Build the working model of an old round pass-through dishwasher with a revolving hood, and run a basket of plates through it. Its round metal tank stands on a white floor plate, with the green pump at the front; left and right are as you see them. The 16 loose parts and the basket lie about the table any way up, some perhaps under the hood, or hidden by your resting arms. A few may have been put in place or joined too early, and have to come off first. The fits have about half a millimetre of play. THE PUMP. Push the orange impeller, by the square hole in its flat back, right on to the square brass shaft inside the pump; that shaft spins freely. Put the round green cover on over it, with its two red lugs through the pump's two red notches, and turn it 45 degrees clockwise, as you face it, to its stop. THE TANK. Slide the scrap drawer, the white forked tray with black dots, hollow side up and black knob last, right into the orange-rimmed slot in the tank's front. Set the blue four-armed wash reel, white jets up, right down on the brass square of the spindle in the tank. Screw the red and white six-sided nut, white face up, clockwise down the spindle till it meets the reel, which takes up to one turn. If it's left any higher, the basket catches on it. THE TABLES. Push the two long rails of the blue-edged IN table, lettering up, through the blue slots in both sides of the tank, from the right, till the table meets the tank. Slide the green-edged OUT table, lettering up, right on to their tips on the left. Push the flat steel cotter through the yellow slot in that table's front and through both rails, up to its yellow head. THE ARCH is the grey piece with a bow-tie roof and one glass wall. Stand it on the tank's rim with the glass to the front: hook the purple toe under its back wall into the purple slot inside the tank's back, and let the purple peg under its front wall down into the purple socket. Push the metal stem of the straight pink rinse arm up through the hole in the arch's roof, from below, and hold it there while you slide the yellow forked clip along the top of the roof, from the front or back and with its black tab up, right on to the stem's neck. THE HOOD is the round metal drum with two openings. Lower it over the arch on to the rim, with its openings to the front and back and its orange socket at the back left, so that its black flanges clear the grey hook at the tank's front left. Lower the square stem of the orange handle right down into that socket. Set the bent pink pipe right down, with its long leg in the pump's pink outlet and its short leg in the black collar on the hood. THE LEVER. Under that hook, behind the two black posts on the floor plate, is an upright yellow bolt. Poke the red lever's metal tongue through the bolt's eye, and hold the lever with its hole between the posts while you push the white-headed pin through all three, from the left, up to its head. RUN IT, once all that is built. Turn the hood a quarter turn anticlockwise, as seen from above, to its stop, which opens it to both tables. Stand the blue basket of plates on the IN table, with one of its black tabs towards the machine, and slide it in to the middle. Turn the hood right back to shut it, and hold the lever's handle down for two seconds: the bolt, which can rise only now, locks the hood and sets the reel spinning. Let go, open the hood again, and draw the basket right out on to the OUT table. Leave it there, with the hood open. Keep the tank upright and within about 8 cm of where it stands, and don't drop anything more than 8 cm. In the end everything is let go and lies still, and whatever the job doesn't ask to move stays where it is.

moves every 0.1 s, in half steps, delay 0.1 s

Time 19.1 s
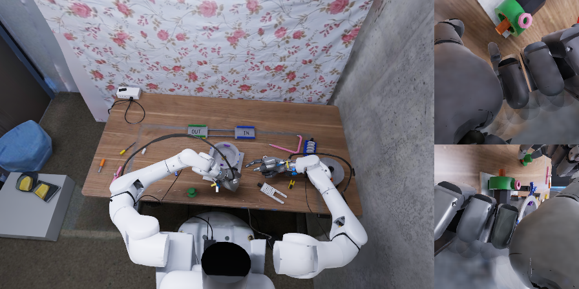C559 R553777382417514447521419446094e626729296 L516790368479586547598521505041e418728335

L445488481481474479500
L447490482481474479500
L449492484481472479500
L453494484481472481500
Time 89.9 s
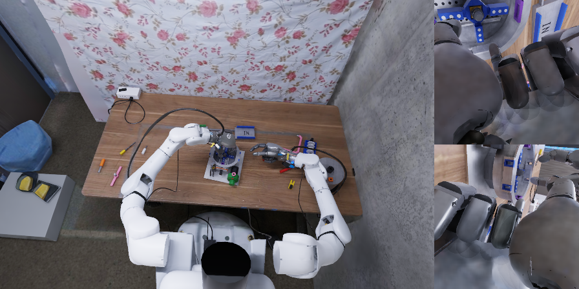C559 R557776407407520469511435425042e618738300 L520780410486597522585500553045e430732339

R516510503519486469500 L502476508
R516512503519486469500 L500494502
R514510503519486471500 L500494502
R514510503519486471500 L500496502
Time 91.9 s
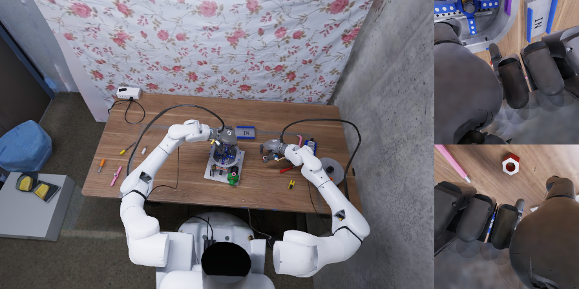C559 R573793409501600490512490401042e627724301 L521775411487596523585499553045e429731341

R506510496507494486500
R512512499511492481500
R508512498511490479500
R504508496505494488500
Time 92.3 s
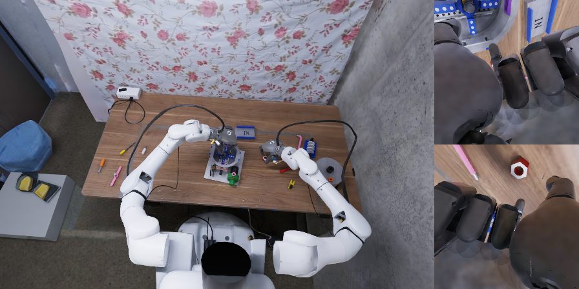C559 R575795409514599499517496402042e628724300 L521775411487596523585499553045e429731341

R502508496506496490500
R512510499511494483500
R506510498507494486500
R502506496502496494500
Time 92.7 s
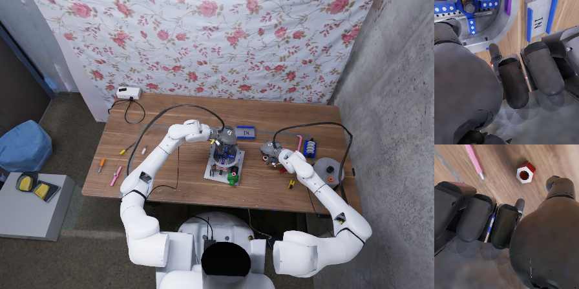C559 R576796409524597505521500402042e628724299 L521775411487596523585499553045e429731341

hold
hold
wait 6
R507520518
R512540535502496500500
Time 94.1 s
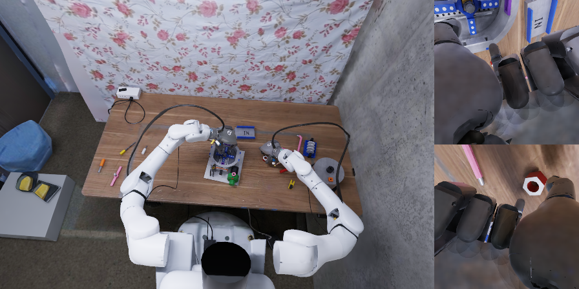C559 R579806416525596508525501403042e624728303 L521775411487596523585499553045e429731341

R504520502
R498508500
R498500500500500500460
R498500500500500500460
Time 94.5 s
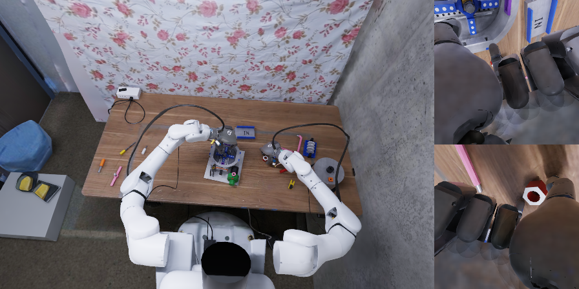C559 R580809416525596507525500403033e623729304 L521775411487596523585499553045e429731341

R498502500500500500480
R498502500500500500480
R498502500500500500480
R498482500
R498462500
R500442504
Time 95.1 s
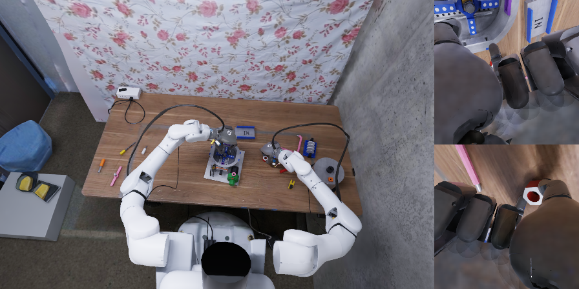C559 R580809416526596507525500403023e623728304 L521775411487596523585499553045e429731341

R500434506
R498456506
R498482504
hold
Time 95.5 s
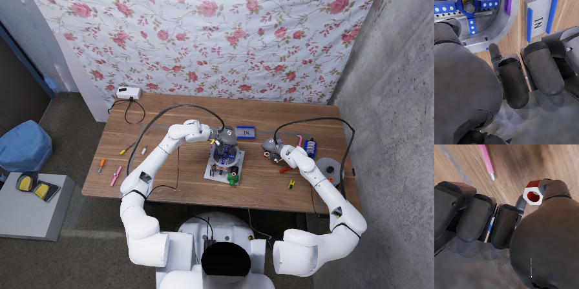C559 R580798416526596507525501403023e626724304 L521775411487596523585499553045e429731340

hold
hold
R479486513502500504490 L488500493494496490500
R457470528506498508490 L475500485487492483500
R463470526506496506490 L474506491489492488500
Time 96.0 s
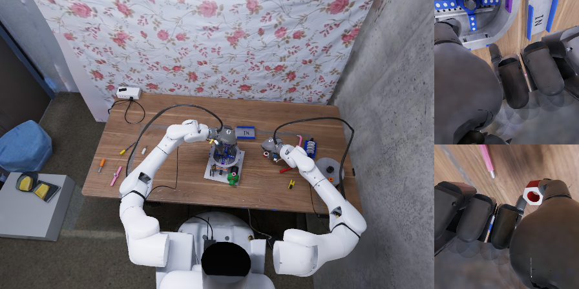C559 R578797418524597508526502403023e625725304 L520774410491598520584497555045e428731339

R465468528506498506490 L477508489491492488500
R455462532508498508490 L479502485489492482500
R446456537510496510490 L469506485487490481500
R465468526506498506490 L479506489491494488500
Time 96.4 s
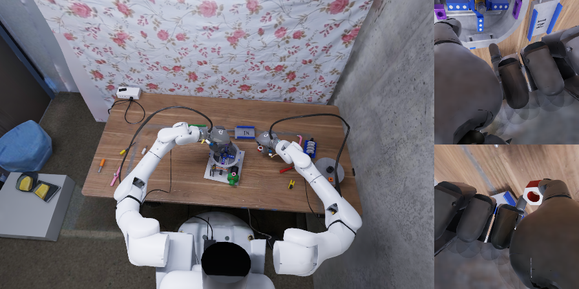C559 R571791422520597512527507404023e623726307 L516774409499599513580493559045e424733335

R467470528506498506490 L477508489491494488500
R458464534508498506490 L477504485487492483500
R446456539510496508490 L467508486485490483500
R463472526506498506490 L477508489491494488500
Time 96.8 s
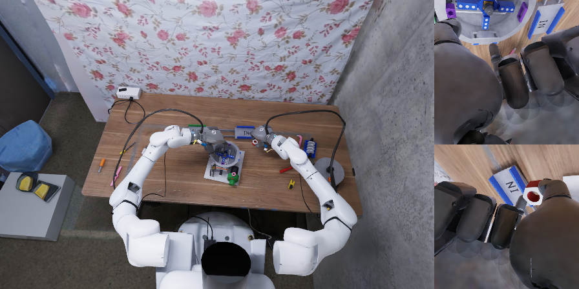C559 R561784429515597519529514405023e620727312 L512774406512599505575488565045e419736330

R467472526506498506490 L479508489491494488500
R459466530506498506490 L477504483487492483500
R446456537508496508490 L469508483485490483500
R465472526506498506490 L477510489492492490500
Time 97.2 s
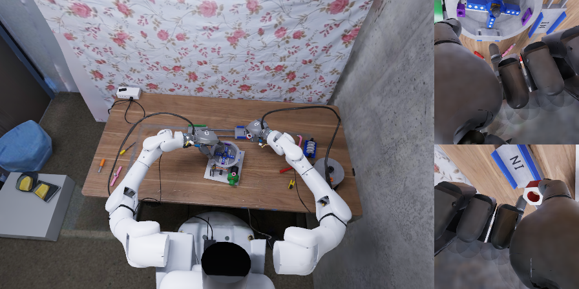C559 R553777434510597523530519406023e616728316 L508774404523597498570485569045e416737325

R463476522506492502490 L477508487491492488500
R451474524506484500490 L475502483487492481500
R437464527506480502490 L469506483487492481500
R443472523506474496490 L463510480483488479500
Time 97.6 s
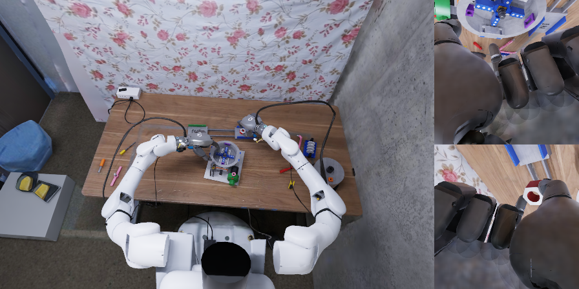C559 R544772439506596528537524410023e612727322 L503774401534594493564482574045e413739320

R445480517506466490490 L459508476481486473500
R446488509503464488490 L455512474479484471500
R452490506501464488490 L455512474477484471500
R456494504501464486490 L459512476481488475500
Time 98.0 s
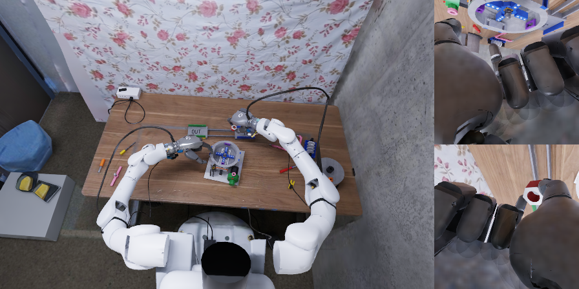C559 R533769441505595532556524420023e607722331 L497773398551585486554480582045e410741313

R460494504501466484490 L463512478483488479500
R460494502501464486490 L479508487489492488500
R460494500501464486490 L492508492
R466498496499466486490 L498502496
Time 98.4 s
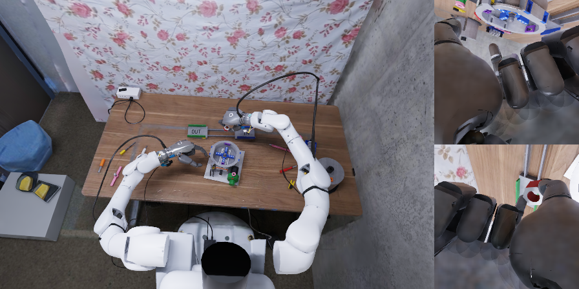C559 R523768440505594534579517441023e596712342 L491774394565574482545483588045e408743307

R467500490497464486490
R479508475497464486490
R488512465497466486490
R506522450493472488490
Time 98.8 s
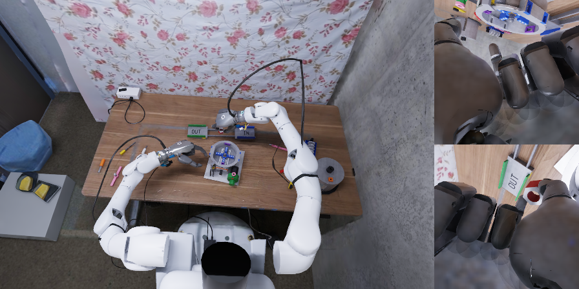C559 R516769436504594535593509465023e583701350 L490774394565574482545483588045e408743307

R513526439492476492490
R521530439494478494490
R519532439494480494490
R511530443494482496490
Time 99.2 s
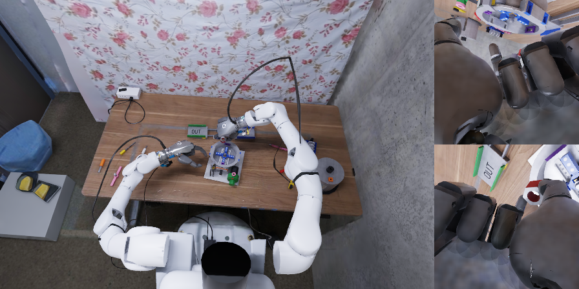C559 R519774424503595531598503481023e583699351 L490774394565574482545483588045e408743306

R510528451494484496490
R510522461494488498490e512490499
R507516474496492498490e510486500
R512518489500496494490
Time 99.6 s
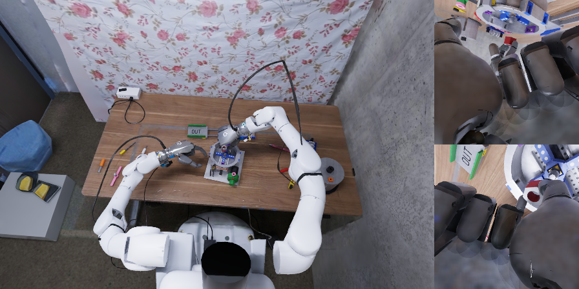C559 R520779415501596527600502491023e586699350 L490774394565574482545483588045e408743306

R504518496
R500518498
R500520496
R500518494
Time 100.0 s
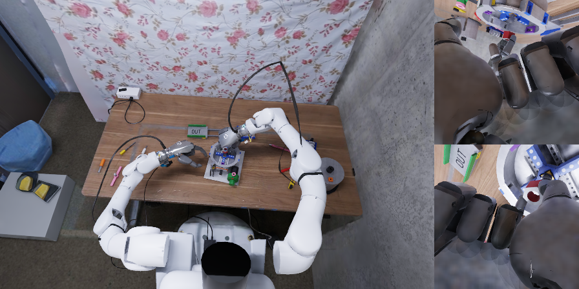C559 R522782415502596527600500491023e587699350 L490774394565574482545483588045e408743306

R500518496
R500518498e494494502
R500512498e494490504
R506506500
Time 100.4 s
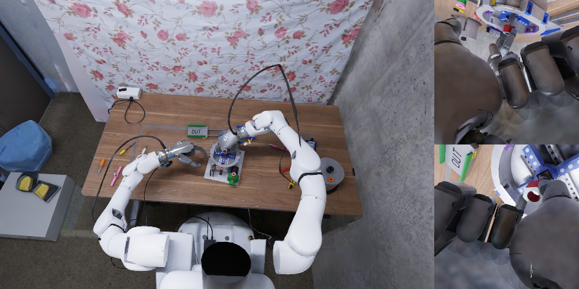C559 R521785414502596527600501491023e587700350 L490774394565574482545483588045e408743306

hold
hold
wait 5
R500506502498498500490
R500512502496496500490
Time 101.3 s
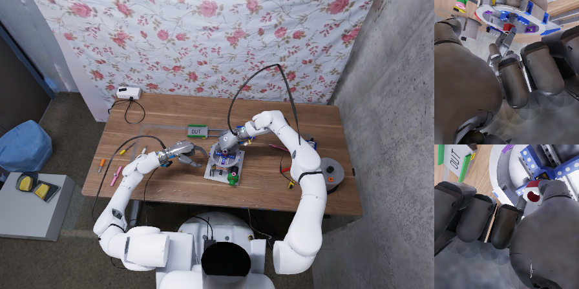C559 R522785414502596527600500492023e586699350 L490774394565574482545483588045e408743306

R502516500494498498490
R504514500
R504512502
R502514500e484500503
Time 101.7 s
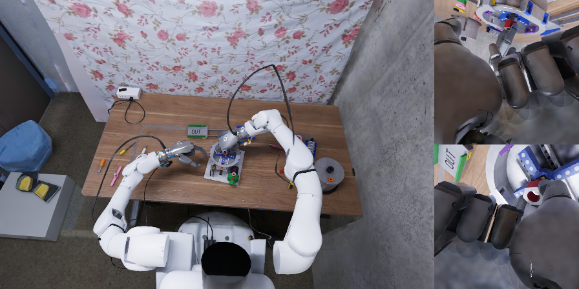C559 R522788414502597525600500493023e581699351 L490774394565574482545483588045e408743306

R500514498
R504510498
R504506500
R504506500e490502502
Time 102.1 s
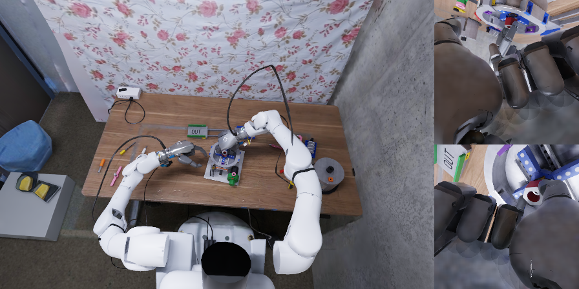C559 R521789414501597524600500493023e580699351 L490774394565574482545483588045e408743306

R504506500
R504506500
R504506500
R502506500
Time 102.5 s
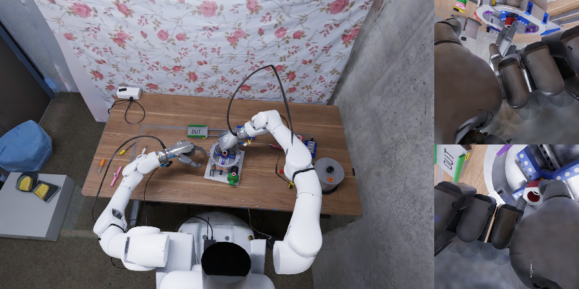C559 R521789414501597524600500493023e581699351 L490774394565574482545483588045e408743306

R502506500
R502506500
R502506500
R502506500
R502506500
R502506500
R502504500500512500490
R504502500500524502490
R504502498500532504490
R502502498500536504490
R500502498500536502490
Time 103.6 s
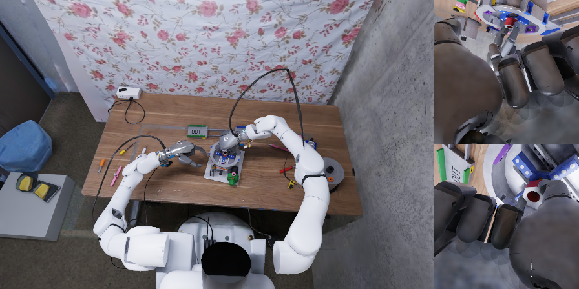C559 R522789414505597523597501474023e593702347 L490774394565574482545483588045e408743306

R500502498500536500490
R500504498502536500490
R498504496502536500490
R498504496502538500490
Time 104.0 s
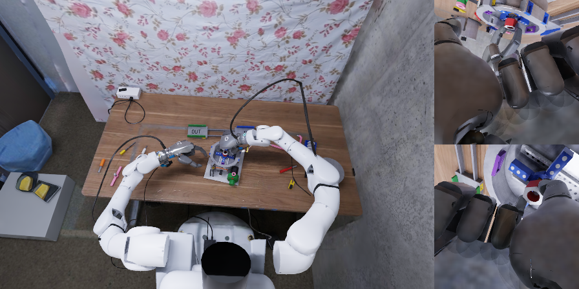C559 R522789414511597521586501449023e605707339 L490774394565574482545483588045e408743306

R498502496500538502490
R500500498500538502490
R500500498500538500490
R500500498502538500490
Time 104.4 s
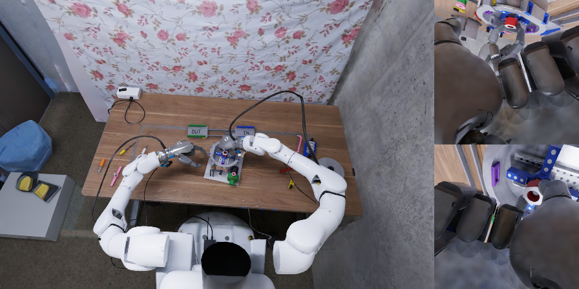C559 R522789414515597518571502430023e611711333 L490774394565574482545483588045e408743306

R500500498502538502490
R500500498500538502490
R500500498500538502490
R498500498502536500490
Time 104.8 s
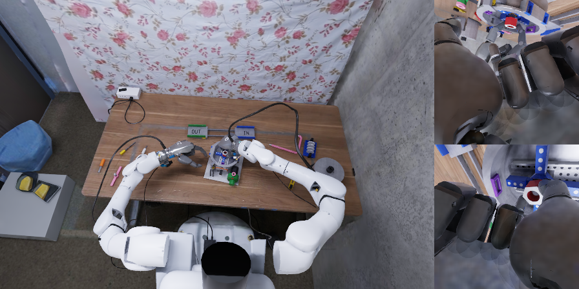C559 R522789413519597513549502413023e612716330 L490774394565574482545483588045e408743306

R498500498500538500490
R498500498500538502490
R498500498500538502490e464538504
R498500498500538502490e456536508
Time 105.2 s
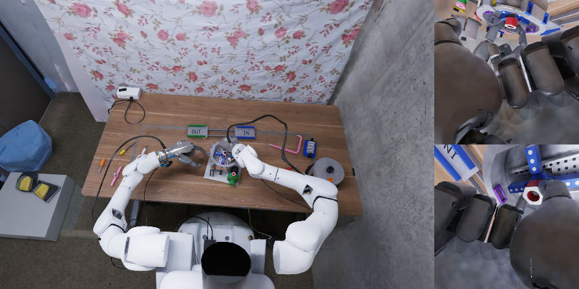C559 R522789413523597507520502402023e606723331 L490774394565574482545483588045e408743306

R498502498500538502490
R498502498500538500490
R498504498500538500490
R498504500500532500490
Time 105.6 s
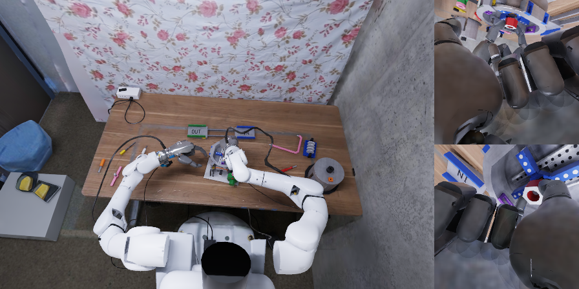C559 R522789413523597501491503400023e596728334 L490774394565574482545483588045e408743306

R498504500500528500490
R498502500500516500490
hold
hold
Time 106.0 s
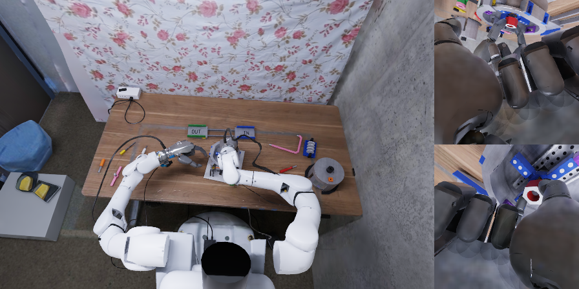C559 R521789413523597497476502403023e588728338 L490774394565574482545483588045e408743306

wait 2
R498500500500500500521
R498500500500500500521
R498500500500500500515
hold
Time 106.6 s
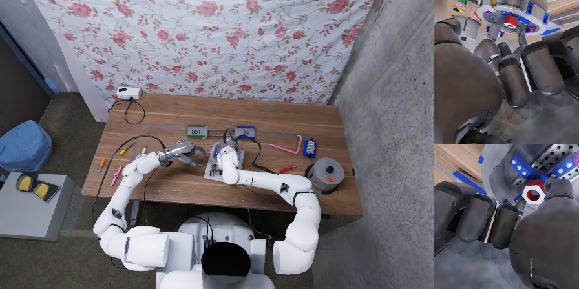C559 R521790413523597497476502403037e588728338 L490774394565574482545483588045e408743306

hold
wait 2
R500498502498488498500
R500498504498476496500
R504496506498468496500
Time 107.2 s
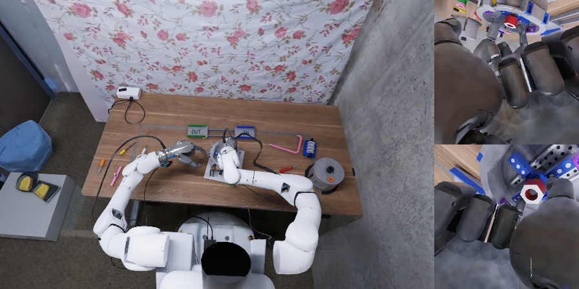C559 R521790413524597497482502402039e590728337 L490774394565574482545483588046e408743306

R502500500496464498500
R502498500498462498500
R502498502500462500500
R502498500500462500500
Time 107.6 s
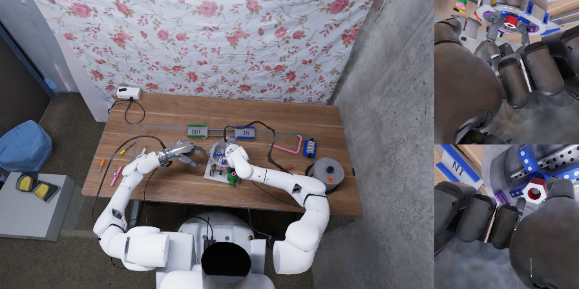C559 R521790413526596501505500400039e599726334 L490774394565574482545483588046e408743306

R504496502500462500500
R502496504500462500500
R506496508502464500500
R508496508502464500500
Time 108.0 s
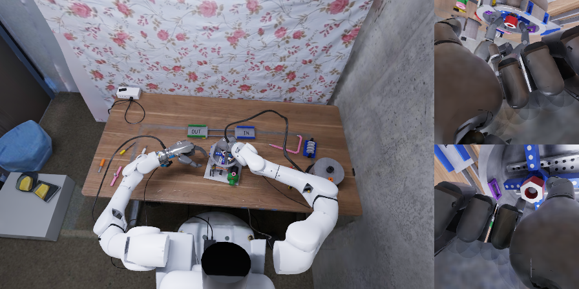C559 R520790413524597509536500407039e608720332 L490774394565574482545483588046e408743306

R508498506500464500500
R508498506500464498500
R508500506500464498500
R508500504500462500500
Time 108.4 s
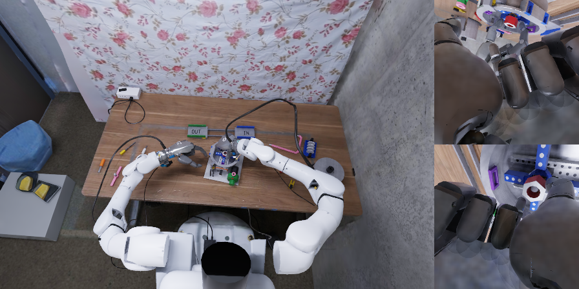C559 R520790413521597515558500418039e611716332 L490774394565574482545483588046e408743306

R508500506500464500500
R506500506500464498500
R504500504500462498500
R506500506500462500500
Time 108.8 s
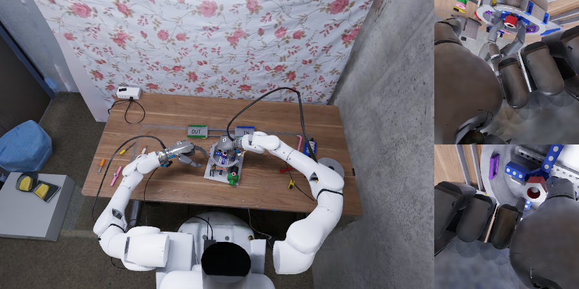C559 R521790413516597521578500438039e609711335 L490774394565574482545483588046e408743306

R508500506500464500500
R508502506500466498500
R506500504500464498500
R504500504498464500500
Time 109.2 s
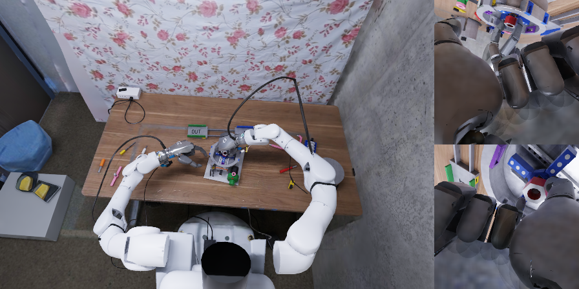C559 R521790413509596526594500466039e599706343 L490774394565574482545483588046e408743306

R506498506498466500500
R506498506498470498500
R506498504498472498500
R506500504500486498500
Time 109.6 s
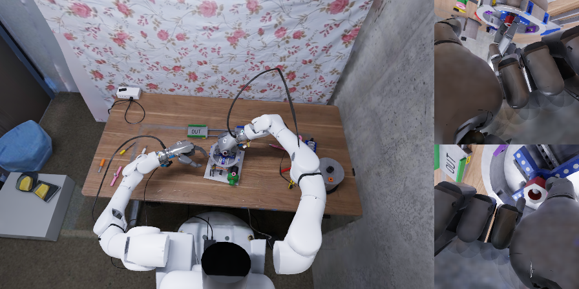C559 R521790413502596526600500491039e586701350 L490774394565574482545483588046e408743306

R508500504
R506500500500500500460
R500500498498500502460
R500500500498500502477
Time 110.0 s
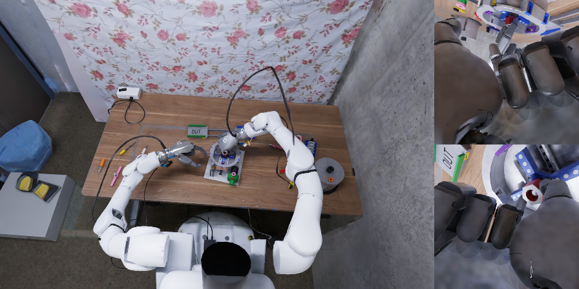C559 R521790414502596527600500495026e582700351 L490774394565574482545483588046e408743306

R500500498500500500477
R500500498500500500477
R500500498500512500490
R500502500500526500490
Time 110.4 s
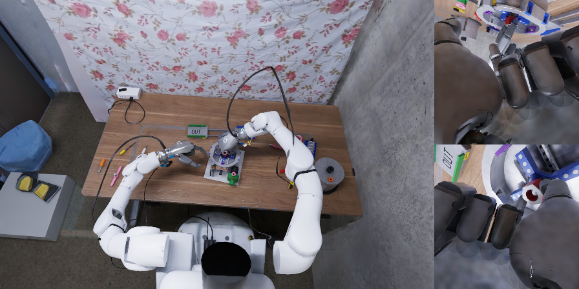C559 R521790414502596526600499493026e583700350 L490774394565574482545483588046e408743306

R500502498500532502490
R500502498500536502490
R498502498500536502490
R498502498502536500490
